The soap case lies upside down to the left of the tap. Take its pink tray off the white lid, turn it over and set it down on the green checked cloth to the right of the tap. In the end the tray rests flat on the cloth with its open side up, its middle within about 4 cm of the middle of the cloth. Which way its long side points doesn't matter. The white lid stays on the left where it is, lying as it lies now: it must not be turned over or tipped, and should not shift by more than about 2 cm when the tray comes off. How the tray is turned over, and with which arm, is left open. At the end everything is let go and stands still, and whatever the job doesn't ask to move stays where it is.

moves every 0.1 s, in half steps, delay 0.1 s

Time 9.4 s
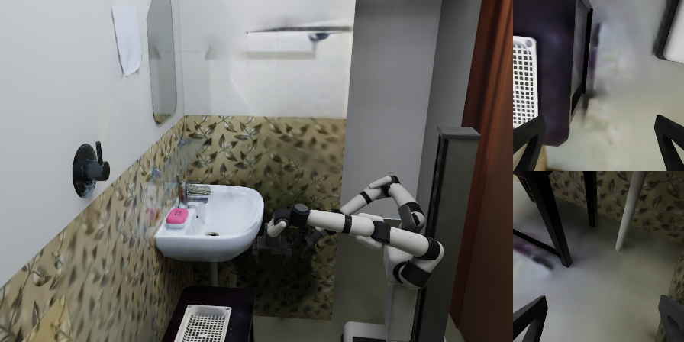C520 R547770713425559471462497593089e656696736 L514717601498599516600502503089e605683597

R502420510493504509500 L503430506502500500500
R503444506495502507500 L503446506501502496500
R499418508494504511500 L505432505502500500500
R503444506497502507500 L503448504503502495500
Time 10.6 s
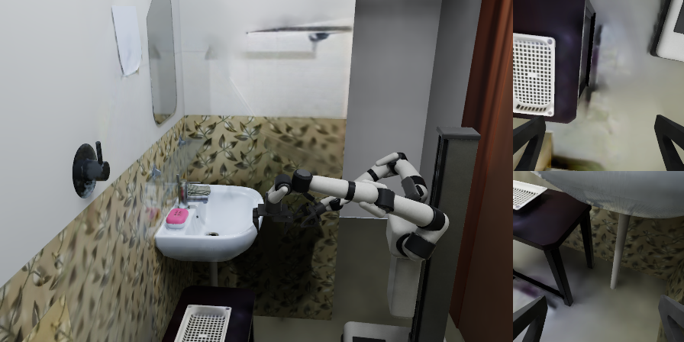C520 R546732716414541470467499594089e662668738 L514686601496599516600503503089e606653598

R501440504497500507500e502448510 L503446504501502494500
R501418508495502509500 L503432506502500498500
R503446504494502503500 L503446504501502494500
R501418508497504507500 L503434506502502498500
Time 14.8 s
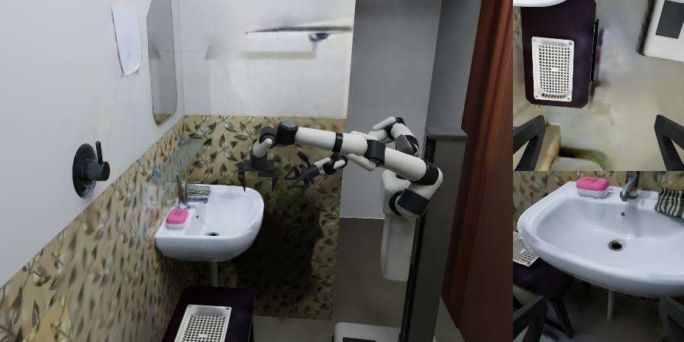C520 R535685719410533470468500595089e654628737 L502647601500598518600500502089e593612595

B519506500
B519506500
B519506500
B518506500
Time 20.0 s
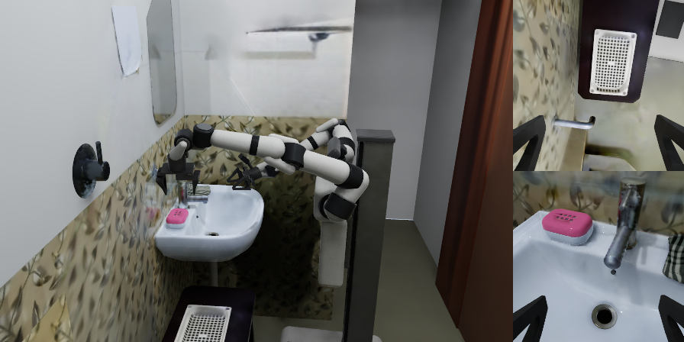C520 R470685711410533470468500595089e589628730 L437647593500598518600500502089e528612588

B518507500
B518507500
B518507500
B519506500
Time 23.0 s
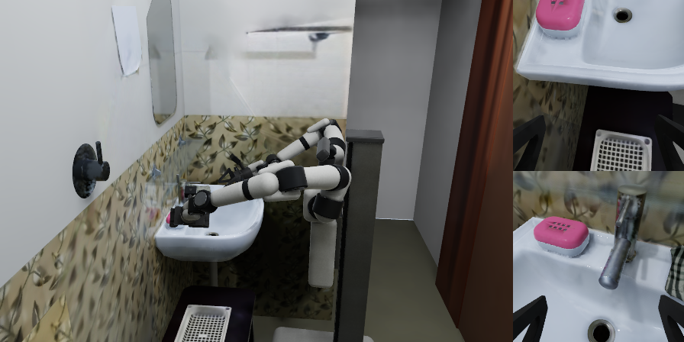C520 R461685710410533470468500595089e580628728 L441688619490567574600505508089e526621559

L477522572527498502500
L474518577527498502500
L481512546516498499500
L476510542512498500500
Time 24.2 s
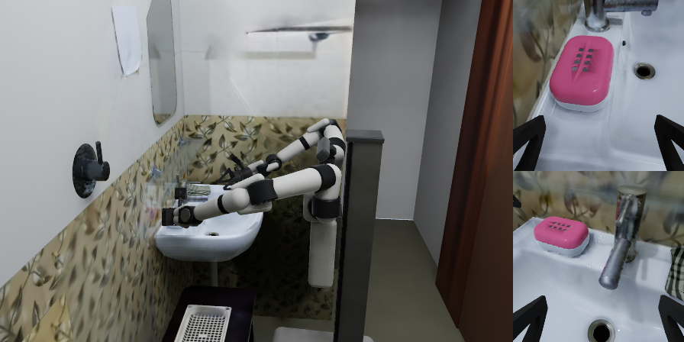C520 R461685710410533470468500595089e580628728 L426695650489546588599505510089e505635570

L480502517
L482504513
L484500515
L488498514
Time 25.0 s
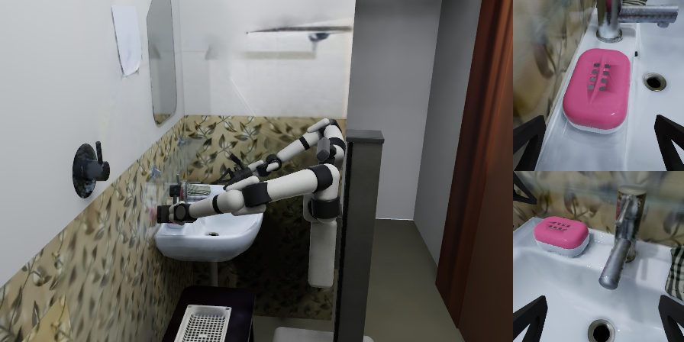C520 R461685710410533470468500595089e580628728 L421695656487545588599505512089e501639574

L495500507
hold
hold
hold
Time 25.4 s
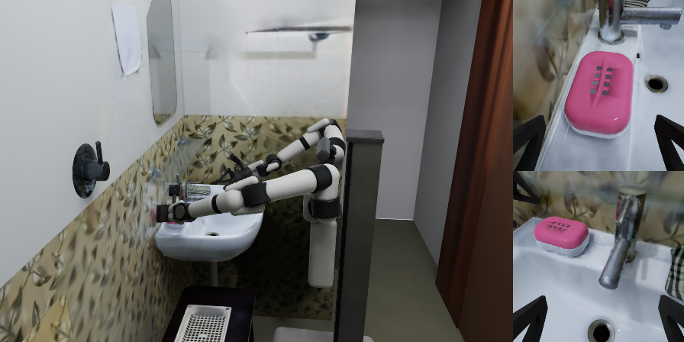C520 R461685710410533470468500595089e580628728 L420695657487545588599505512089e501639575

hold
hold
hold
L498496500
L500496500
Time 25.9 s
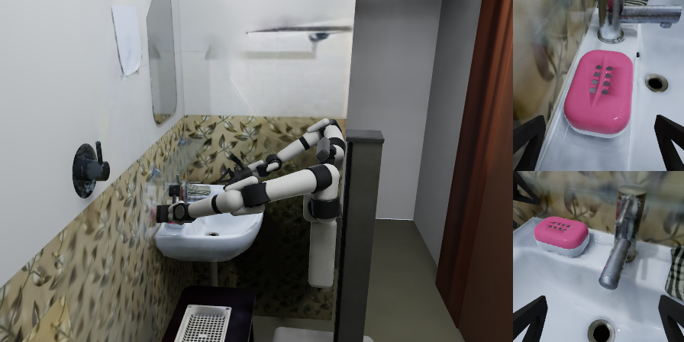C520 R461685710410533470468500595089e580628728 L420696657487545588599505512089e500640576

hold
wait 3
L495506519500496500500
L490516538500494500500
L491524556
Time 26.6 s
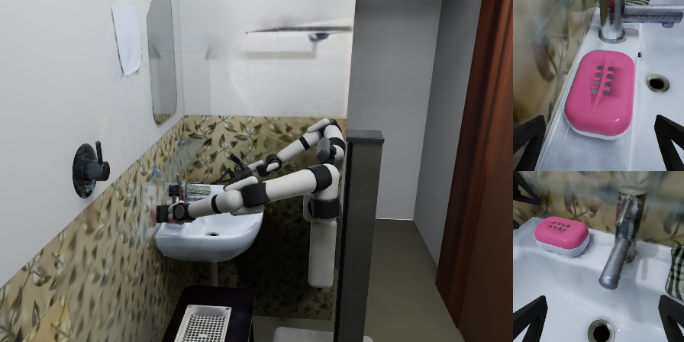C520 R461685710410533470468500595089e580628728 L419697658486546588599505513089e500640577

L491524560
L494514537
L496514529
L494516525
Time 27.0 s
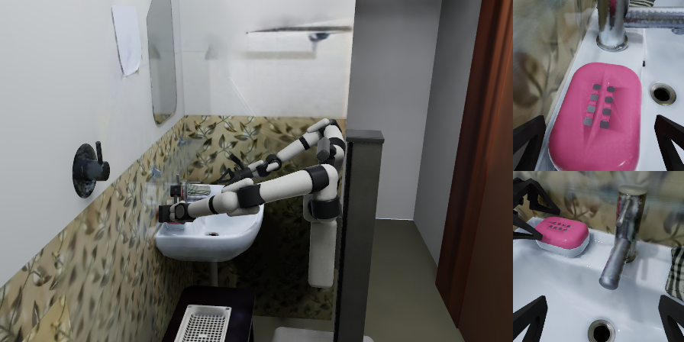C520 R461685710410533470468500595089e580628728 L419701668487545588599504513089e496644583

L495512517
L501506516
L495502507
L492500503500498502495
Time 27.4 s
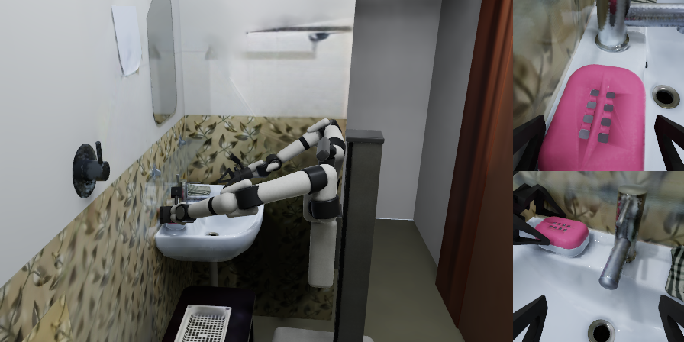C520 R461685710410533470468500595089e580628728 L419704671487546588599504513089e495646585

L496500501500498502495
L496496501500498502490
L496496501500498502490
L496496501500498502490
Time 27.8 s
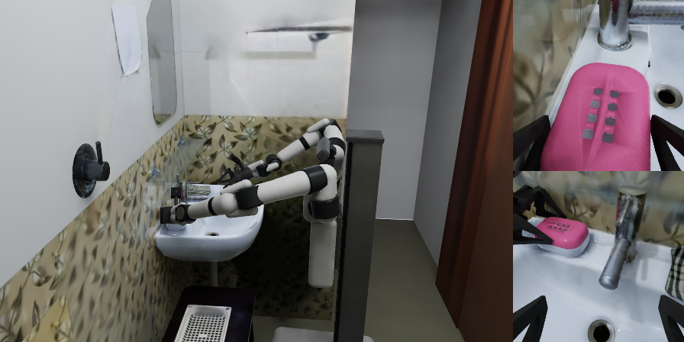C520 R461685710410533470468500595089e580628728 L418704672486546588599504514081e495646585

L498496500500498500495
L500496500500500500495
L498486500500500500495
L498480500500500500505
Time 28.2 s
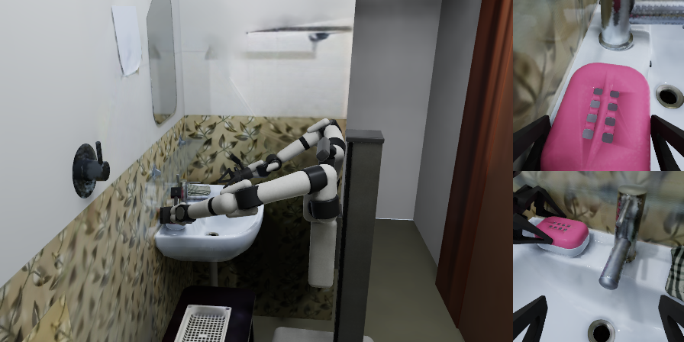C520 R461685710410533470468500595089e580628728 L418704671485546588599505514081e495646585

L504466499
L508450499
L504458499
L497478496
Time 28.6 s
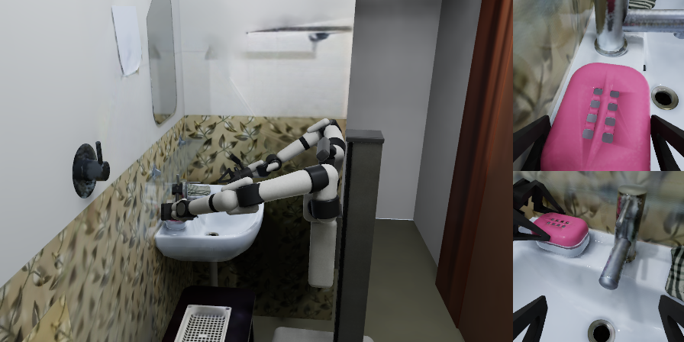C520 R461685710410533470468500595089e580628728 L419700672486547587599506513081e496644585

L500492498
L500494500
L500494500
L500494500
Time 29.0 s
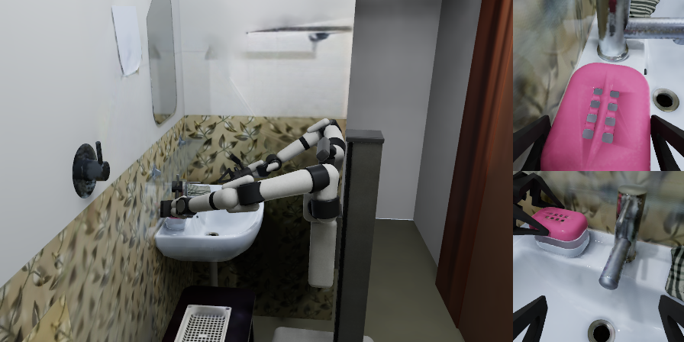C520 R461685710410533470468500595089e580628728 L419698672485547587599506513081e497642585

L500494500
L500496498
L500496498
L502496500
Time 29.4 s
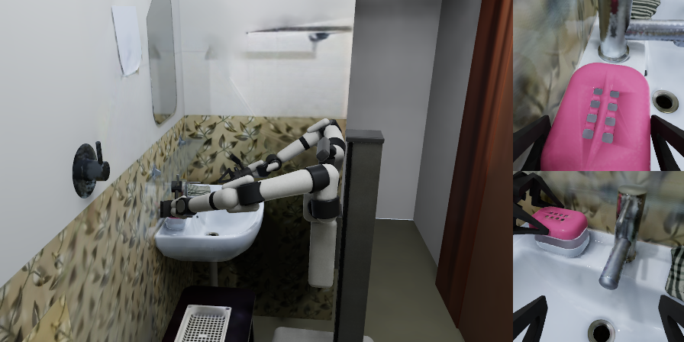C520 R461685710410533470468500595089e580628728 L419698672485546588599506514081e497642584

L502496502
L502496502
hold
R500496500500500500460 L530490495499504506500
R502496500500500500460 L557482489498506511500
R500498500500500500460 L540480486498502511500
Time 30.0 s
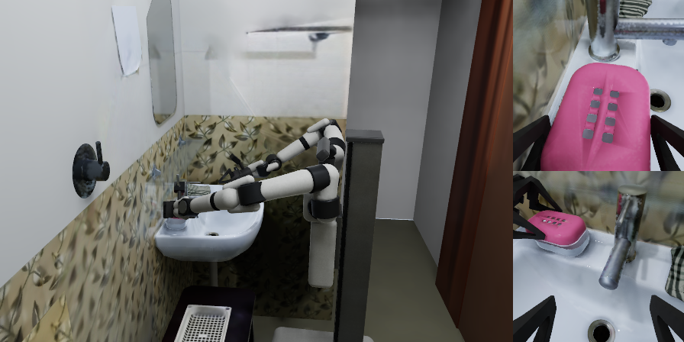C520 R461685710410533470468500595064e580628728 L424699672488546588599505511081e498641582

R500498500500500500474 L532468485495508521500
R500498500500500500490 L549470488493516532500
L539484492492512524500
L529482493492510524500
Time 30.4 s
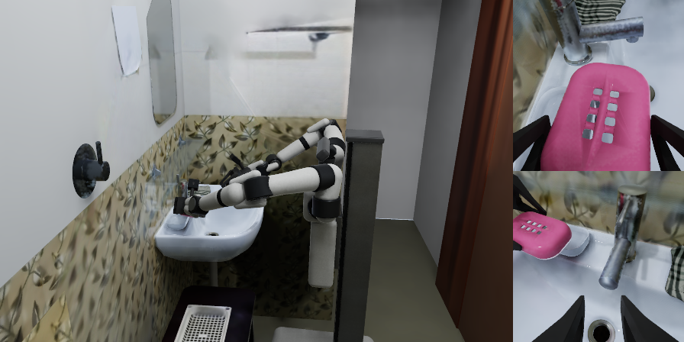C520 R461685710410533470468500595028e580628728 L434695670489547588598517504081e503634577

L537480492491516532500
L548476498489522536500
L542476497489520536500
L536476500489520536500e520474489
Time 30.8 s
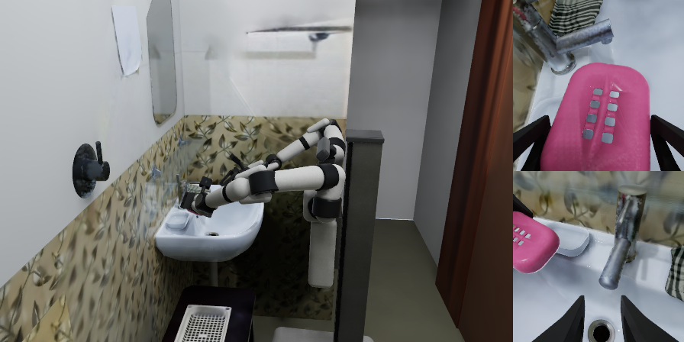C520 R461685710410533470468500595028e580628728 L443692669489550586593535491081e507629575

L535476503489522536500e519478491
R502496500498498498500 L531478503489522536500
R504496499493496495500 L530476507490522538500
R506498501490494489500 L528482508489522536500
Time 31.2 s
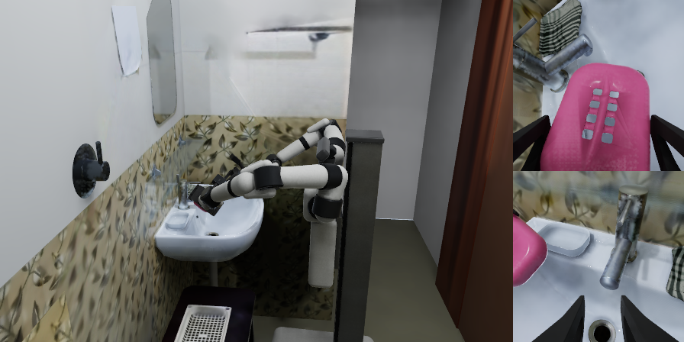C520 R461686709411533469467501594028e580628728 L450688670490554584580555475081e511625574

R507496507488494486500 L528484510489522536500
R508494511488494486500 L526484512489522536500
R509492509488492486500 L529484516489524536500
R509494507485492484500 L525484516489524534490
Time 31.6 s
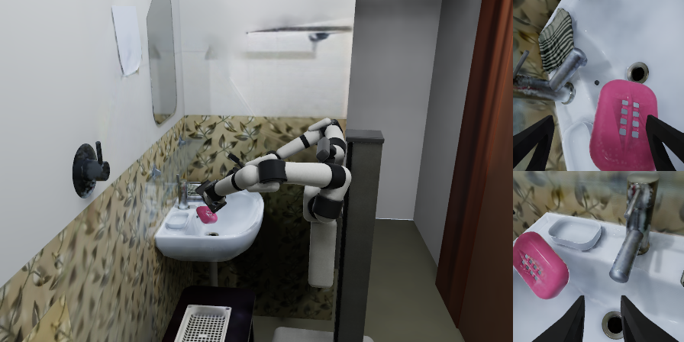C520 R463686709416538461462512592028e582628728 L454686671488557581561569461075e514620576

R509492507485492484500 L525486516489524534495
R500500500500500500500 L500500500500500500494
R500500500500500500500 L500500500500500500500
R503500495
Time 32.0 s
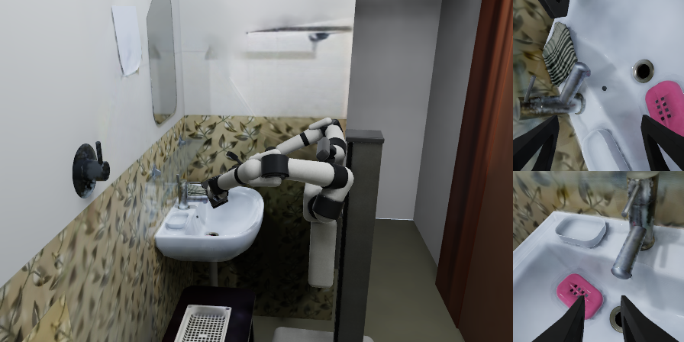C520 R463685710419540456461519590028e582627728 L457683673488558580548574454066e515618578

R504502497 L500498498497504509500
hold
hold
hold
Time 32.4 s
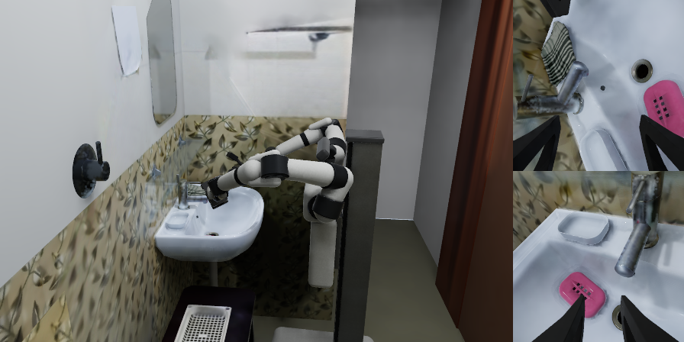C520 R463685709421541455460519589028e582627728 L457684673488558580548574453065e515618578

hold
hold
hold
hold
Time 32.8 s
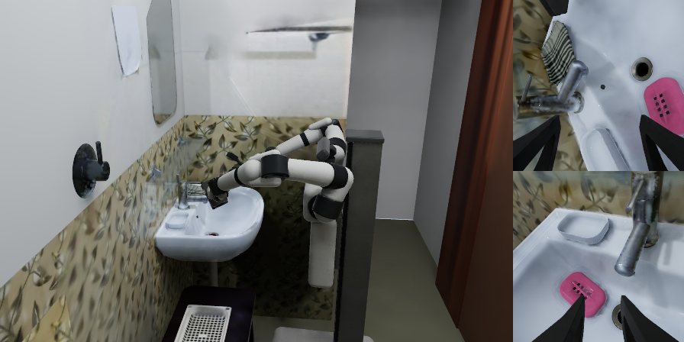C520 R463686709421541455460520589028e582627728 L457684673487559580546575453065e515618578

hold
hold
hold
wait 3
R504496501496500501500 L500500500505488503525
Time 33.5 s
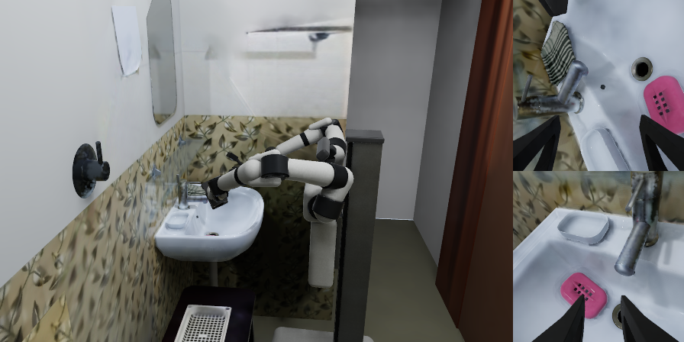C520 R464686710421541455460520589028e582627728 L457684673487559580546575452065e516618578

R507494503492500501500 L502502500509478509525
R509494507490498502500 L512506502511470508514
R512494510486498500500 L508502501512466510500
R512492514484500502500 L506504501511464508500
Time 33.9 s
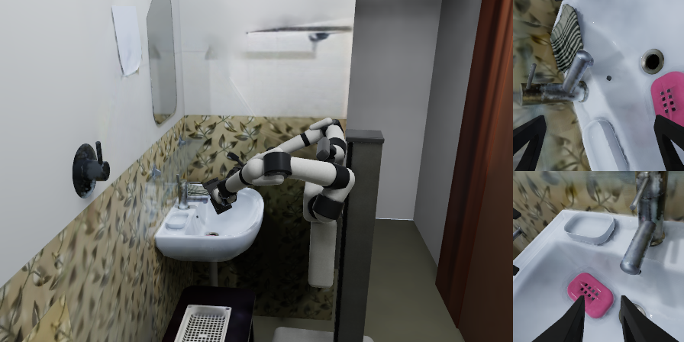C520 R465685709422539451458525587028e583628728 L457686673470553580546581464089e517616578

R515490516484500502500 L504510501511464508500
R519488517480500503500 L507520505509462507500e476518500
R521488519478500501500 L509526505507462505500e450550478
R526486522474498502500 L505534505506462499500
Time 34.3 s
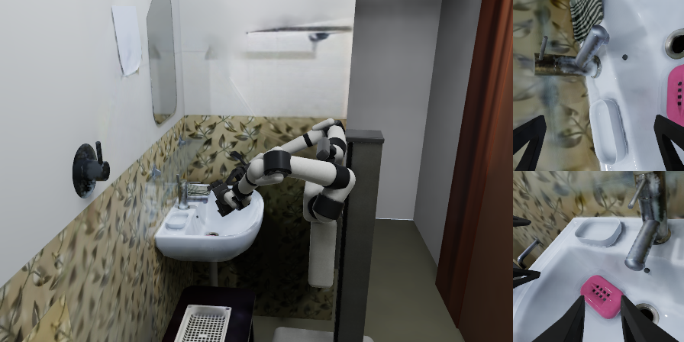C520 R468684711423531445456537582028e585628728 L457687673445543571544588482089e515619579

R530486524472498502500 L499548494501460496500
R535488527468500503500 L497560494496460490500e409692476
R537488527466498501500 L499576496491462483500e430680519
R537490529466498501500 L506574511486472478500
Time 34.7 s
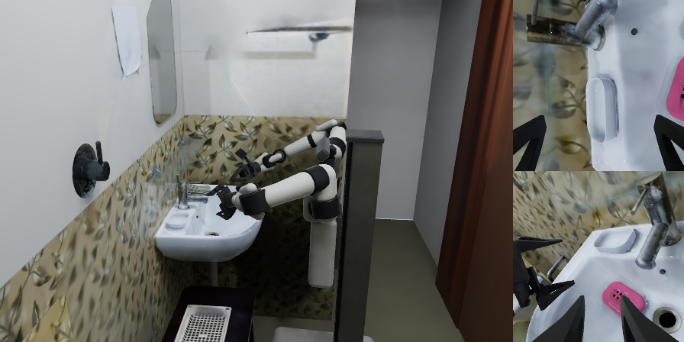C520 R474680715424517437453552571028e589629728 L454694672425542551546589494089e499646573

R535492527466498501500 L507568519484476476500
R530494522470498501500 L496554515480480475500
R525496518474498500500 L500552514477486469500
R518496513478498499500 L502550510474488466500e490504554
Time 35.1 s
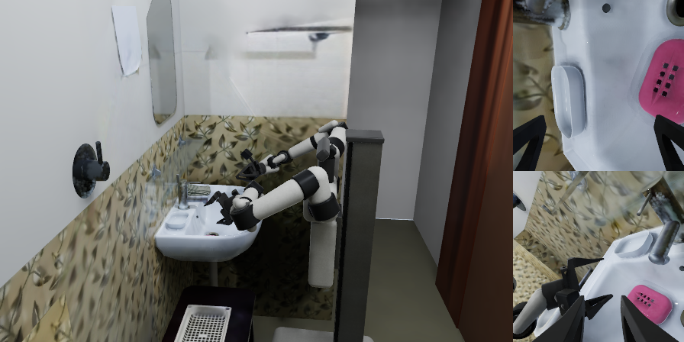C520 R480678719426501433450567556028e590630728 L453706675425558532558581492089e492661585

R514498510480498499500 L498538511477490469500e494488554
R509500505486500500500 L498530514479494471500
R505502503492500499500 L501534508475496468500
L506528511477498467500
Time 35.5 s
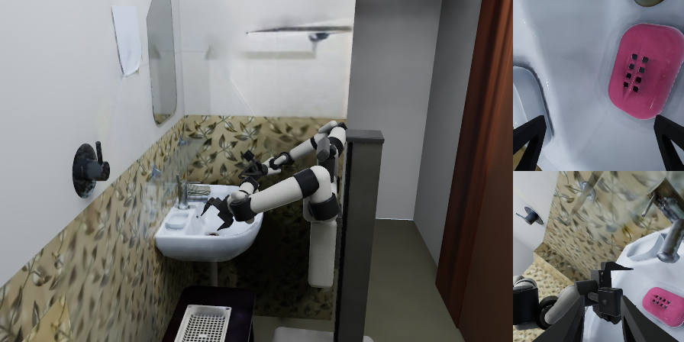C520 R482678721426492433450573546028e589630728 L451715675437576514575564484089e491658596

L507524509477500467500
L507522509476500465500e524428563
L507520509477498467500
L509506509489500480500
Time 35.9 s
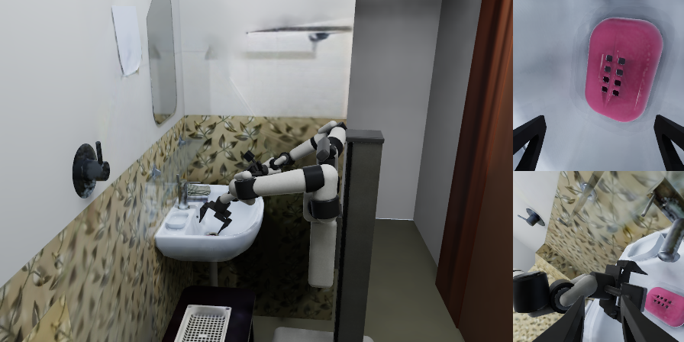C520 R482678721426492433450573546028e589631728 L450721676456590499587543475089e494646607

L512508510489502480500
L509516503484500474500
L505506505487500482500
L508502511489502483500
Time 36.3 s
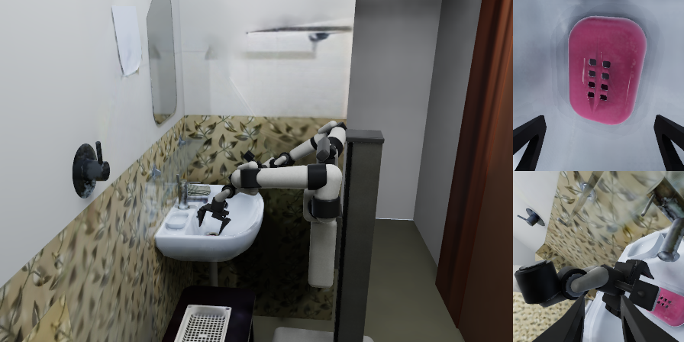C520 R483678721426492433450574546028e589631728 L451724677469595490592527472089e498641616

L507510505484500478500
L505508503484500478500
L507506509487502480500
L509506507487502480500
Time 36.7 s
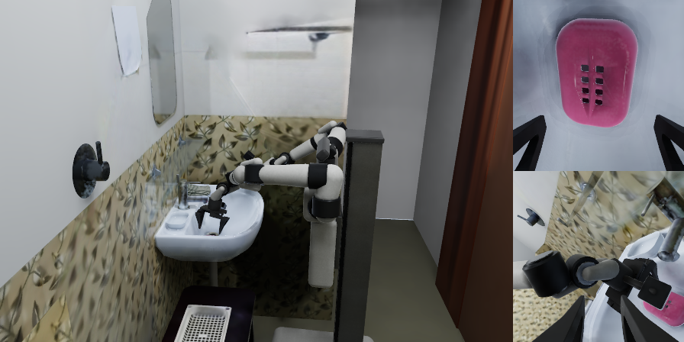C520 R483678721426492433450574546028e589631728 L451726678482596480595512470089e501640624

L507504505492500487500
L509502505
L509502503
L506500499
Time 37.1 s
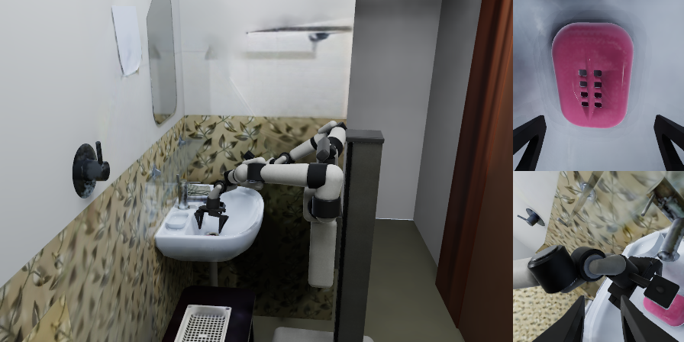C520 R483678721426492433450574546028e589631728 L450726678487596476595505469089e503641628

L508500499
L508500499
L504500499
L504500499
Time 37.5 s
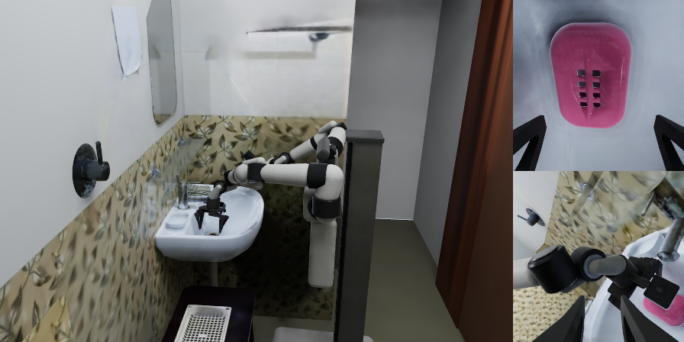C520 R483678721426492433450574546028e589631728 L451726678488596476595505469089e503641628

hold
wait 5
L495522505500496500500
L487546510500492500500
L487554508
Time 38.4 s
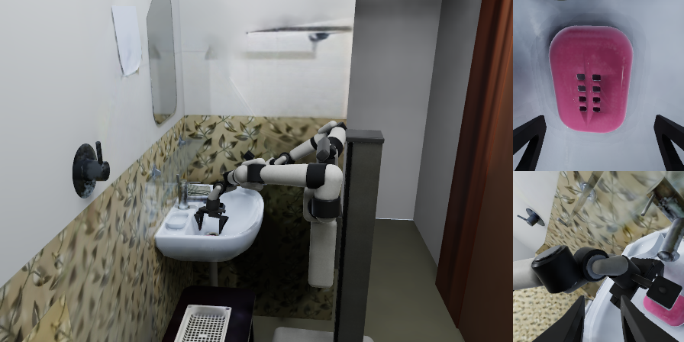C520 R483678721426492433450574546028e589631728 L450728679489596476596504472089e503643629

L495546507
L495532505
L490526500
L492516499
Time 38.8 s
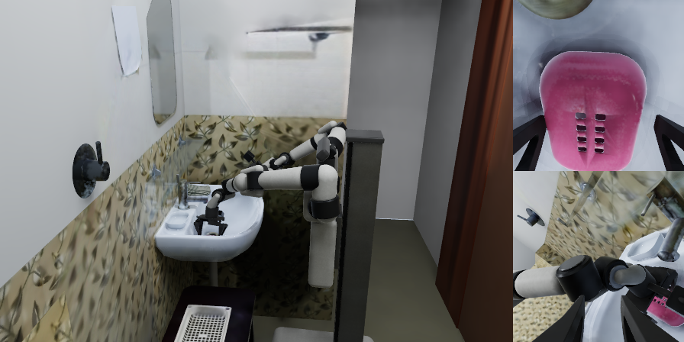C520 R483678721426492433450574546028e589631728 L450738680491597475596502473089e503651632

L492510499
L492502501499500504495
L490498500499500504495
L492496499501500504490
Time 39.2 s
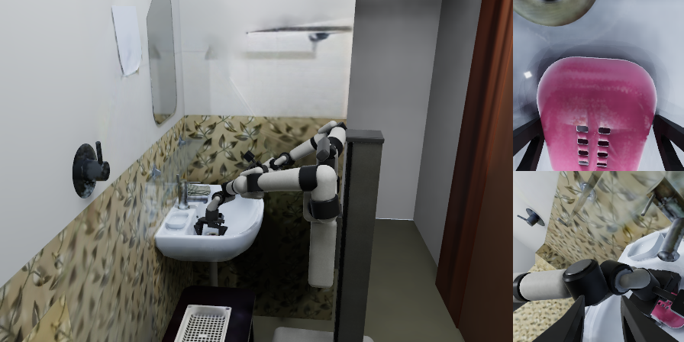C520 R483678721426492433450574546028e589631728 L450740680491596475596502473086e503653633

L492496499501500504490
L494496499501500504490
L494496499501500504490
L496496499500500502495
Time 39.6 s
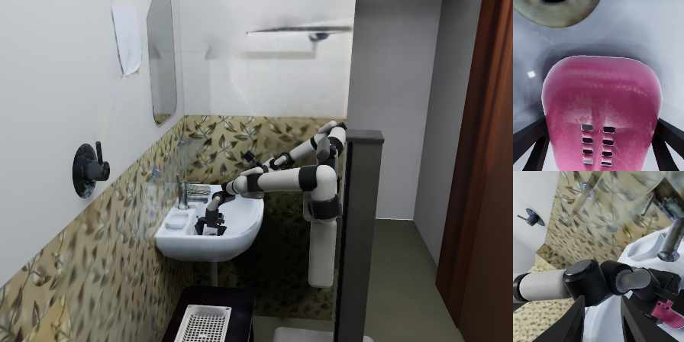C520 R483678721426492433450574546028e589631728 L449740680490596476596503473079e503653633

R500496500 L498496498500500500495
L500486498500500500495
L504476497500500500505
L521458493
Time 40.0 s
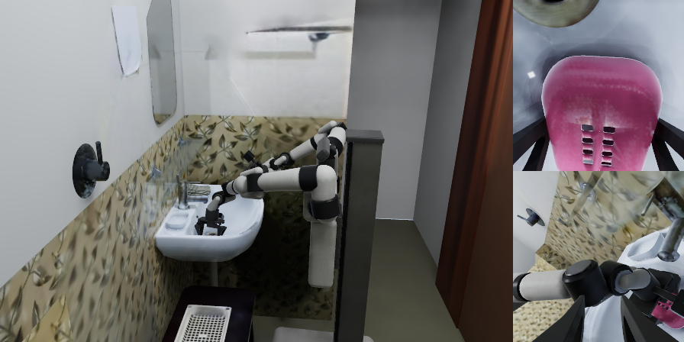C520 R483678721426492433450574546028e589631728 L449740680489596476596504472079e503651632

L535438488
L521454493
L501480494
L499496496
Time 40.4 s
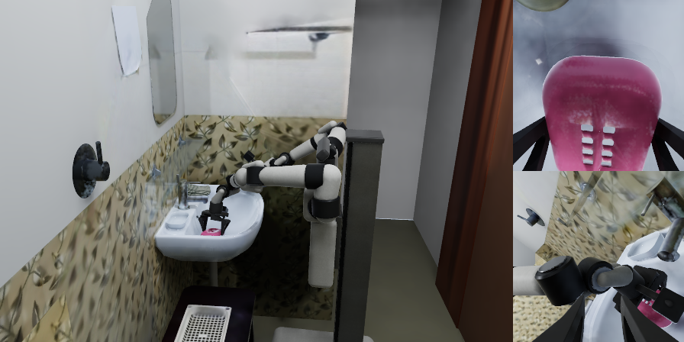C520 R483678721426492433450574546028e589631728 L453731679488596475596505471079e502645629

L504498497
L504500499
L506500499
L504498499
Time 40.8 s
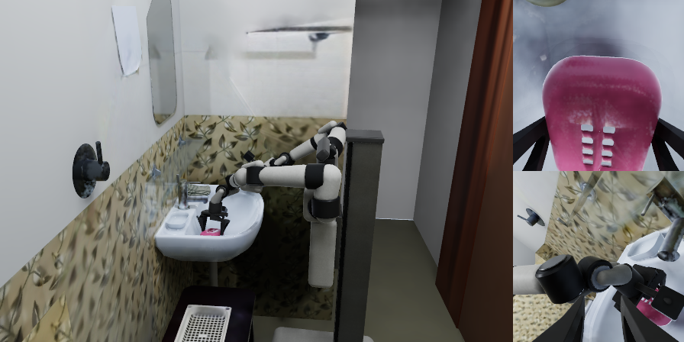C520 R483678721426492433450574546028e589631728 L453731678488596476596504472079e502644629

hold
hold
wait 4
L510478496506502501500
L519460493514504502500
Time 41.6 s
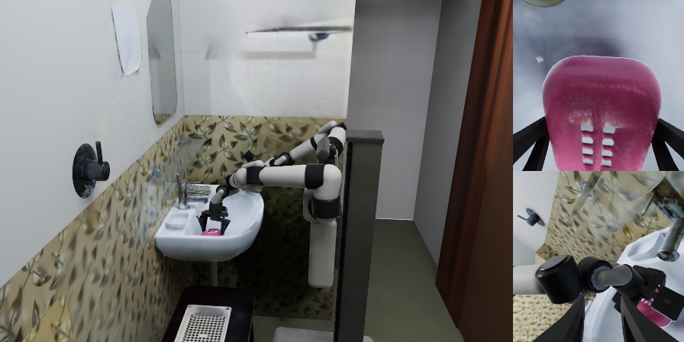C520 R483678721426492433450574546028e589631728 L455731678489597476596504472079e502644627

L517442489527504502500
L510438484535504503500
L509444480537504502500
L509448482535506503500
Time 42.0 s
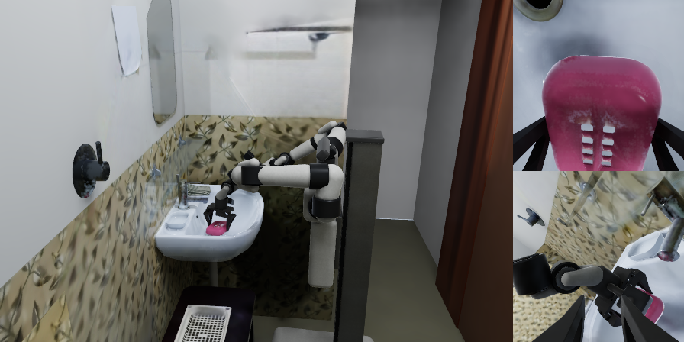C520 R483678721426492433450574546028e589631728 L460722678488599497594510469079e498637611

L513450490536506500500
L515452494538506500500
L513454492538506500500
L515460490536506498500
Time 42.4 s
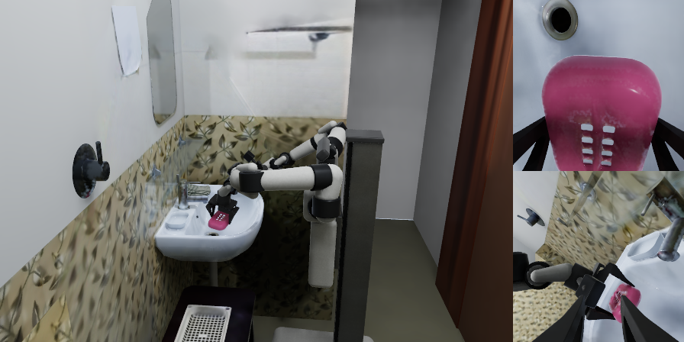C520 R483678721426492433450574546028e589631728 L464711677487596524592520467079e498635591

L513458494536506498500
L514458496538508500500
L514458496538508500500e516522423
L514460496536506498500e517526428
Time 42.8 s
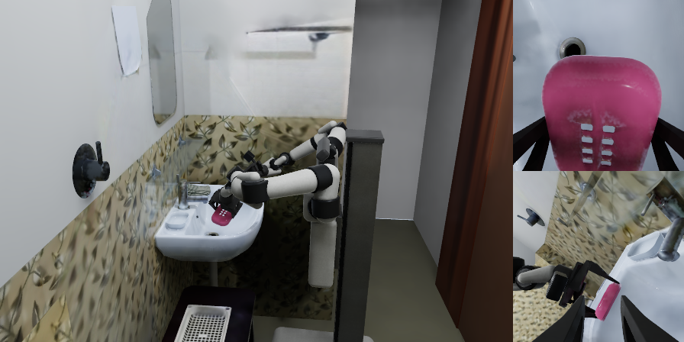C520 R483678721426492433450574546028e589631728 L468703676490587549590529468079e501637575

L510460498536506500500
L510462498537508502500
L508460497537508502500
L508460497537508504500
